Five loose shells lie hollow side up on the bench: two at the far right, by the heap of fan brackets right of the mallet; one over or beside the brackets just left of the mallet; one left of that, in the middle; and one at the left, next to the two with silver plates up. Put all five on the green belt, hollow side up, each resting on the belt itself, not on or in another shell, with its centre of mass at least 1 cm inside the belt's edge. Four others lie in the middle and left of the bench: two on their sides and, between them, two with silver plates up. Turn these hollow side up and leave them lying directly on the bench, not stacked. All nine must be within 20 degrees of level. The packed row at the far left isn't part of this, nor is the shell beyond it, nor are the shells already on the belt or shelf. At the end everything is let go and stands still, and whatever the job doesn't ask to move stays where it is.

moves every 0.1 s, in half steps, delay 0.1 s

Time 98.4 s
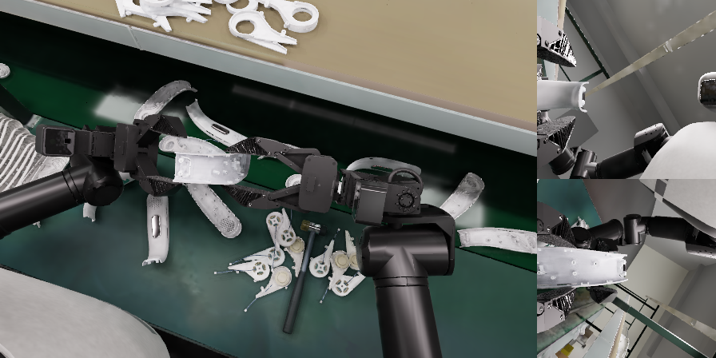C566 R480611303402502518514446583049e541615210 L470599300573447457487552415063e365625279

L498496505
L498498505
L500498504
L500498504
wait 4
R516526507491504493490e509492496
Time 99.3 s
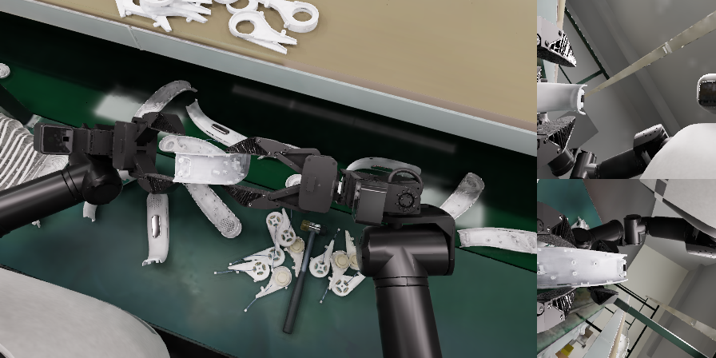C566 R480611303402502518514446583049e542614209 L469598300573447457487552415063e364625279

R560598519470516473490e526474485
R635684523443532450490e550450473
R723742502425546431490e564428466
R659650494453530454490e541452479
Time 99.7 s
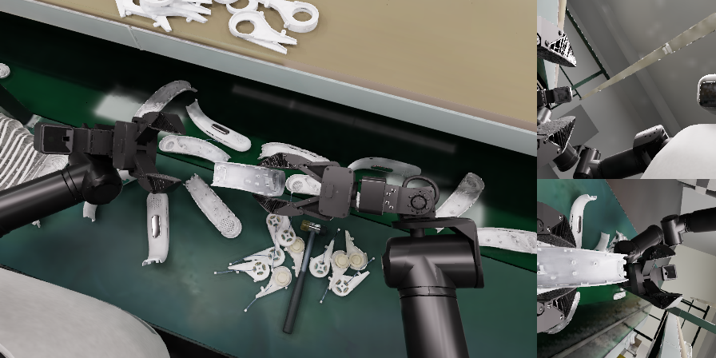C566 R498637307409532527517468593049e547609207 L469598300573447457487551415063e364625279

R704638465451536449490e541444479
R799662422435552429490e550422473
R732604434456540449490e537438480
R715554424466534453490e528444484
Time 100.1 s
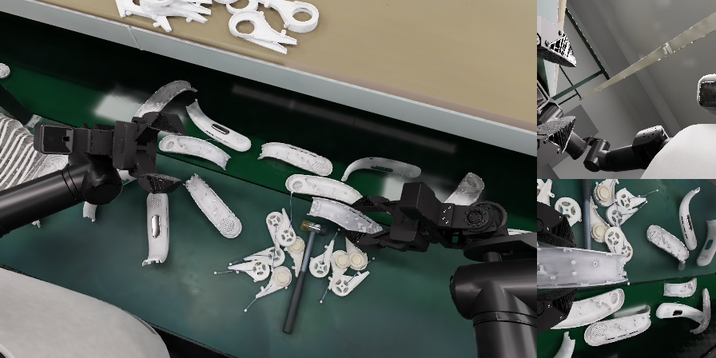C566 R545668297441575528537494593049e556596202 L469598300573447457488551415063e364625279

R734546401462538449490e527442487
R710522411469534454490e524446490
R583500464489512483490e510478498
R514500492
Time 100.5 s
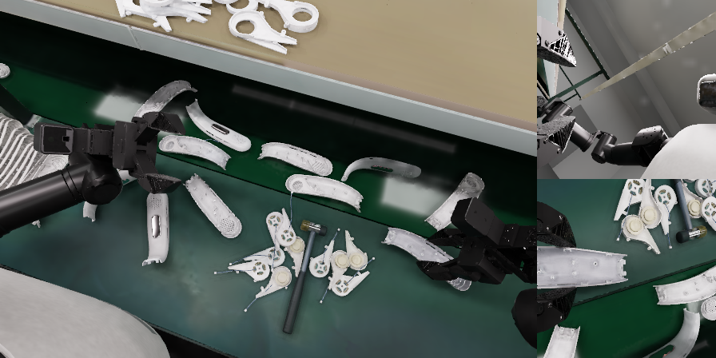C566 R584676282472594519556500583049e561586199 L469598300573447457488551415063e364625279

hold
hold
hold
R501508502
R503518501
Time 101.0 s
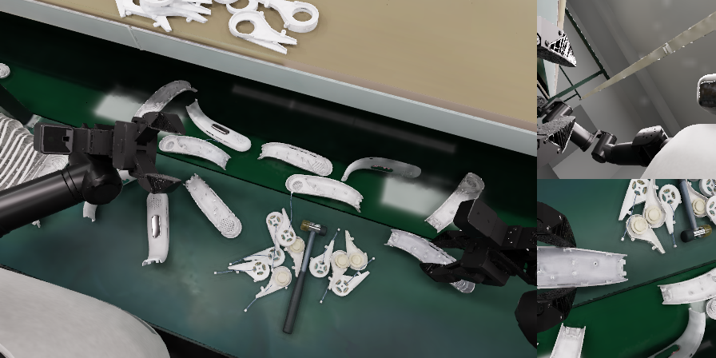C566 R584676282471594519555500583049e561586200 L469598300573447457488551415063e364625279

R500526500
R498526501
R499514503
R501510502
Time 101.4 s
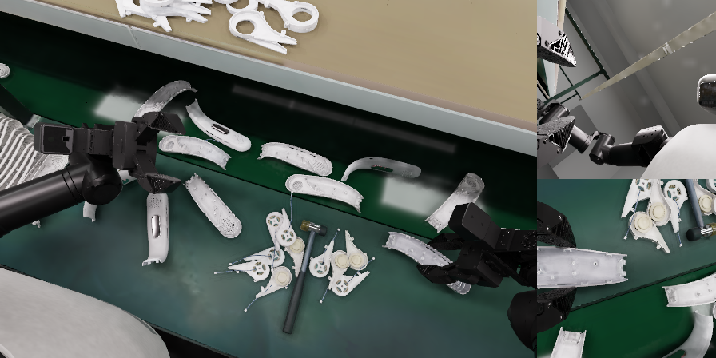C566 R584680281471594519555500583049e560589201 L469598300573447457488551415063e364625279

R501510502
R499508503500502500517
R499502503500500500517
R501500502500500500514
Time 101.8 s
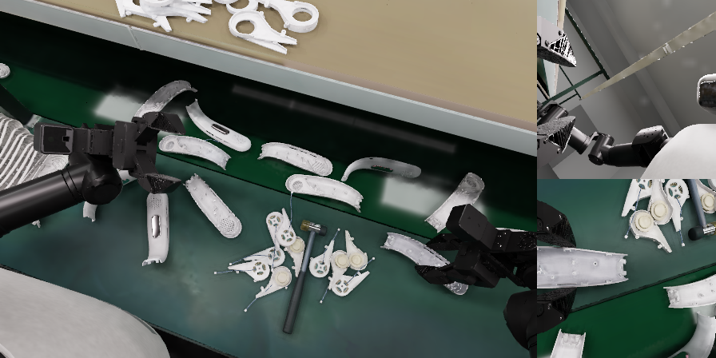C566 R584682281471594519556500583054e560590201 L469598300573447457488551415063e364625279

R500502500500500500506
hold
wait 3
R500488500
R500476500
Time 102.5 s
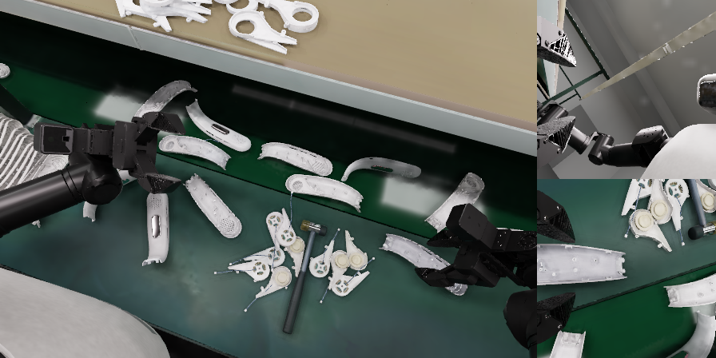C566 R584682281471594519556500583064e560589201 L469598300573447457488551415063e364625279

R499478503
R497476503
R494472502
R498476505
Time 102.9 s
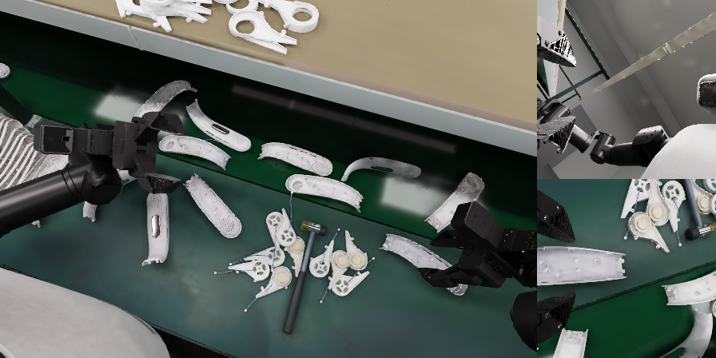C566 R585678281471594519556500583064e561587200 L469598300573447457488551415063e364625279

R497478503500498500521
R494472502500498500521
R497476503502498499516
R497488503502498499506
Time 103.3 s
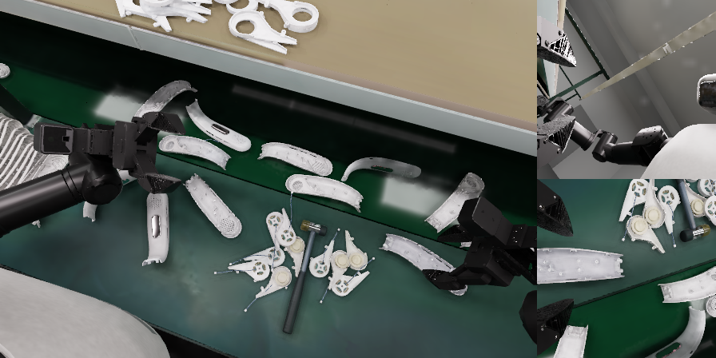C566 R585674281471594519556500583081e562585199 L469598300573447457488551415063e364625279

R494498502
R496496506
R496496506
R497496503
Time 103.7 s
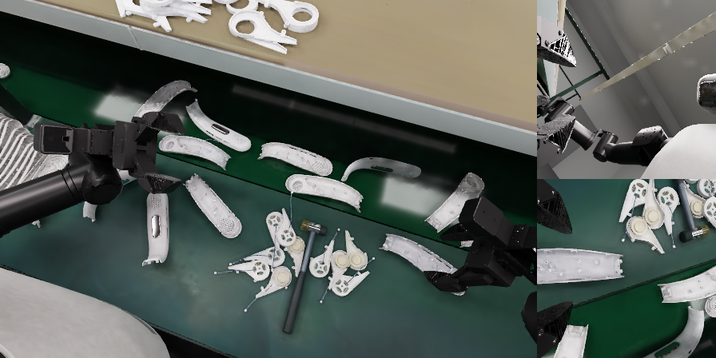C566 R585673281471594519556500583084e562584199 L469598300573447457488551415063e364625279

R497496503
hold
hold
hold
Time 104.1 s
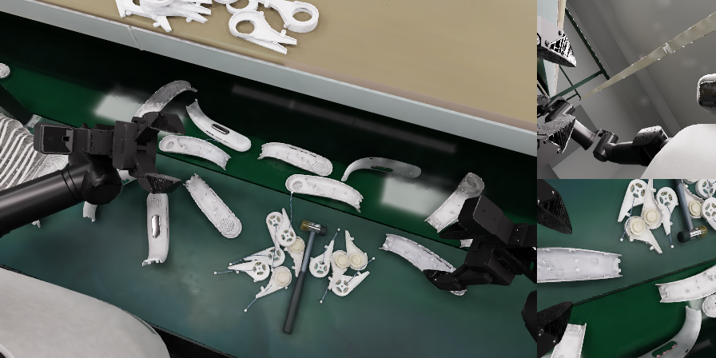C566 R584673282471594519556500583084e562584199 L469598300573447457488551415063e364625279

L503506490502502504500e496498500
L513524462510512513500e491496504
L522552426520524528500e485492506
L521580398530534542500e480488510
L510606386536538552500e472484511
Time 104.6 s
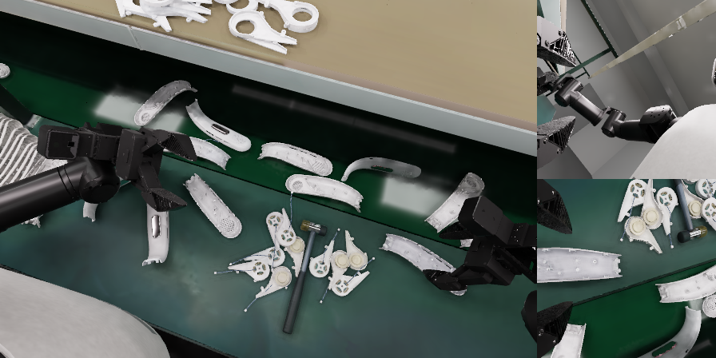C566 R584673282471594519556500583084e562584199 L472606290574463444470557423063e362624280

L490634385542540561500e469482515
L464654400549538567500e465478514
L439662430551534572500e463476515
L418656464553526573500e463474515
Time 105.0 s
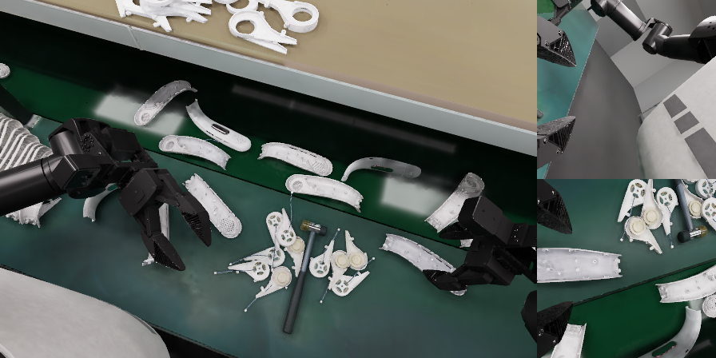C566 R584673282471594519556500583084e562584199 L469636269560517422427552456063e357620283

L403638496552520570500e465474514
L397614522550512564500e467474514
L403586542547504557500e470474512
L414558548541500548500e474478511
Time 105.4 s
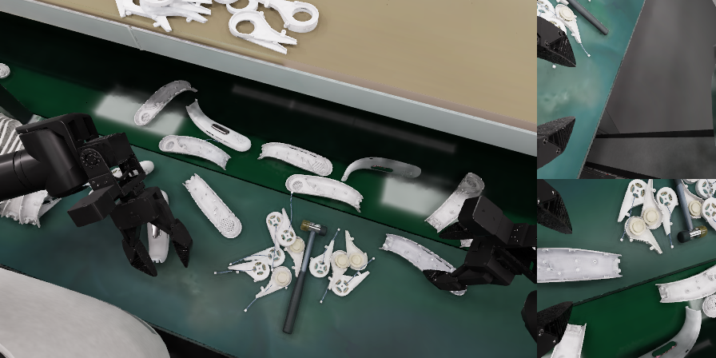C566 R584673282471594519556500583084e562584199 L449664271529568433404521479063e350615286

L428536546533496538500e480482508
L448518536524496527500e484486504
L468508522512496514500e490490502
L488502507504498505500e494496502
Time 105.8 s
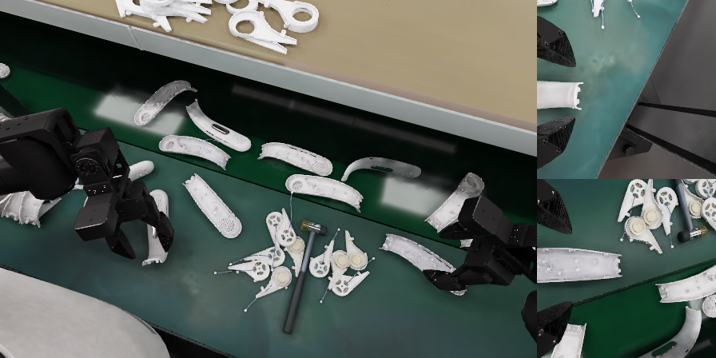C566 R584673282471594519556500583084e562584199 L437671280512586450402501479063e346612287

L496502500
hold
hold
hold
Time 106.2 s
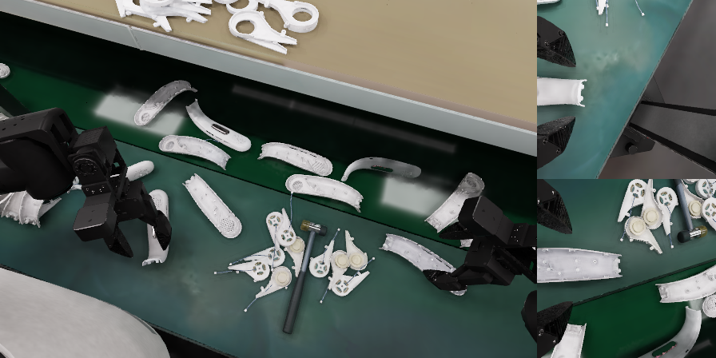C566 R584673282471594519556500583084e562584199 L436671280511587451402500478063e346611287

hold
L499510498500502500500
L500518500500504500500
L500524500
L500524500e501486519
L500526500e500484522
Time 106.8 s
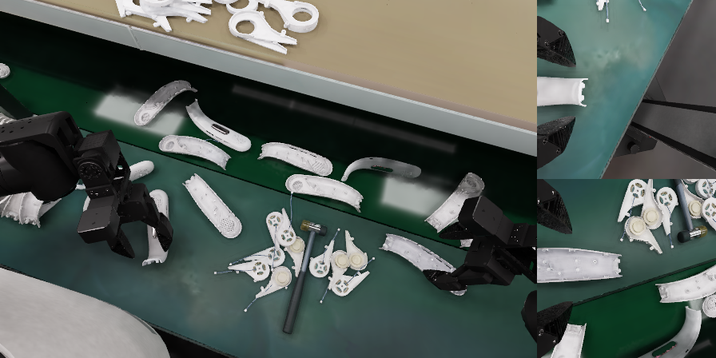C566 R584673282471594519556500583084e562584199 L436674280511587451402501480063e346611288

L494528502
L497528499
L500528500
L499528498
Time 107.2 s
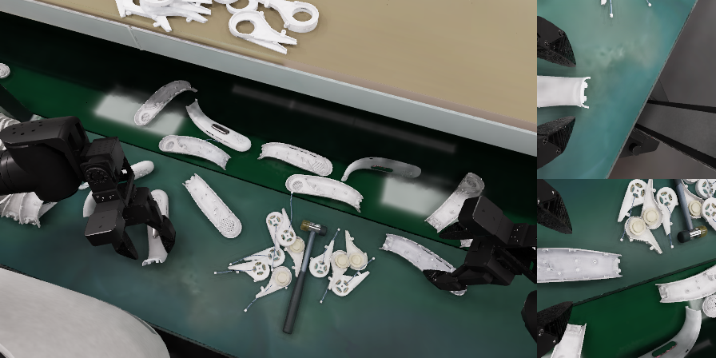C566 R584673282471594519556500583084e562584199 L436679281510587452402501480063e346610290

L499528498e505496511
L499526498e505496511
L496526502
L498522501
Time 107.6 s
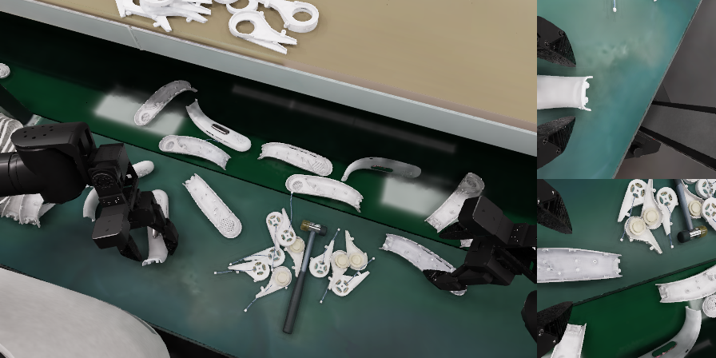C566 R584673282471594519556500583084e562584199 L436684280510587451402501480063e347610291

L501514497
L501506497500500500468
L501504497498500501468
L501502497498500501474
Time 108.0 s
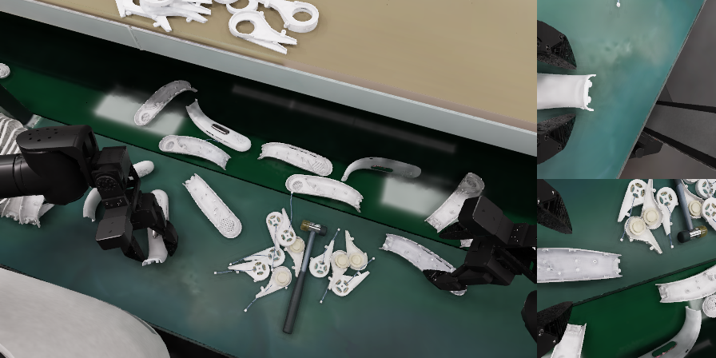C566 R584673282471594519556500583084e562584199 L435687280510587451402500480049e348610291

L501500497500500500490
L499500498500500500490
L499500498500500500490
L499490498
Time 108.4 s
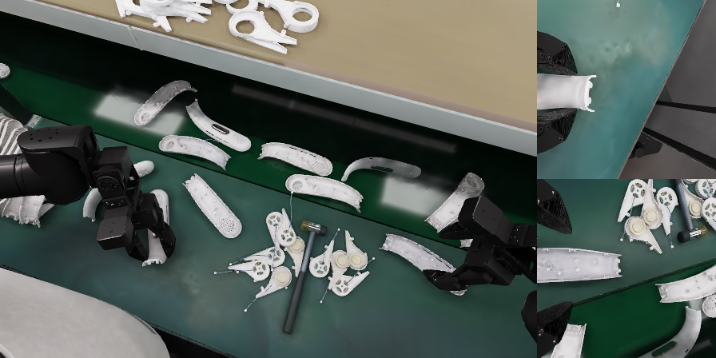C566 R584673282471594519556500583084e562584199 L436687280510587451402500480042e348610291

L500478500
L501480502
L502478504
L500474504
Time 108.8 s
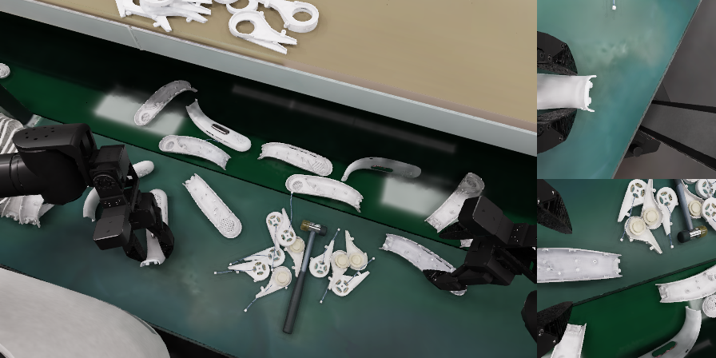C566 R584673282471594519556500583084e562584199 L435684280510587451402500480042e347610291

L502480504e495484515
L500480506e496482517
L499474503
L501480502
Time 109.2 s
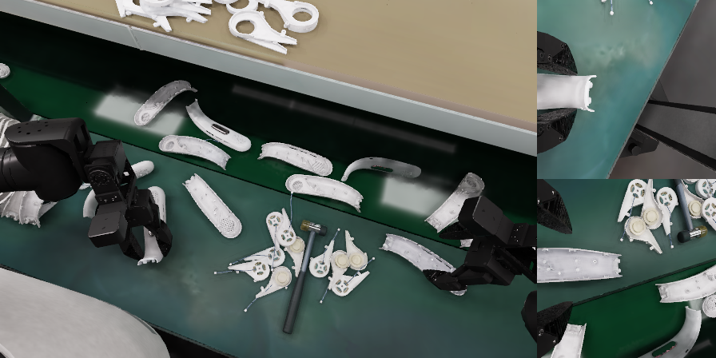C566 R584673282471594519556500583084e562584199 L435680280510587451402500480042e346607293

L502480504
L500474504
L500480506
L500478504
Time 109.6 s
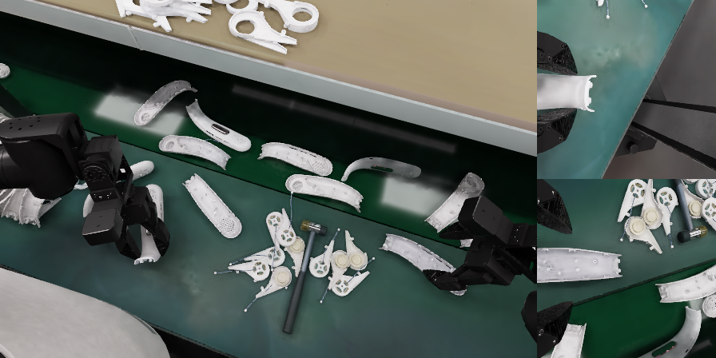C566 R584673282471594519556500583084e562584199 L436676280510587451402500480042e346606294

L499474503e495482515
L502478504e496482517
L500492504
hold
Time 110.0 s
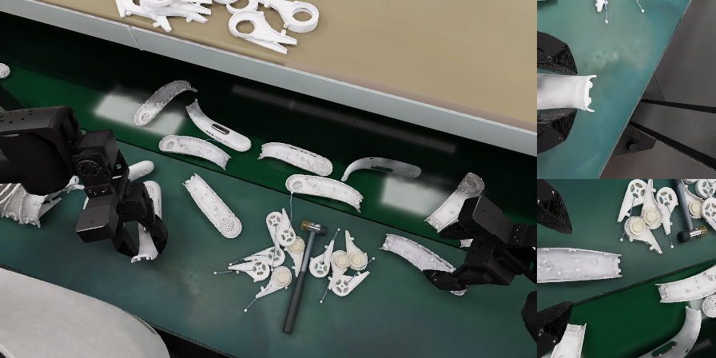C566 R584673282471594519556500583084e562584199 L435672280510587451402500480042e345604295

hold
hold
L517494489495500493490e506508498
L558476451481502480490e518528486
L611444405460500460490e534554467
